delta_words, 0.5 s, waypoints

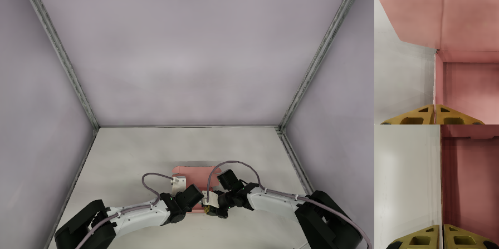R 88 817 303, -62 79 1, 0 -1 100, 1. L -28 793 344, 0 79 61, 100 -1 1, 0. Camera 861, 0 71 70, 100 -1 0

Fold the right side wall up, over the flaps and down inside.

R right 0 close 1 L left 1 down 15 near 1 tipnear 1 tipleft 1
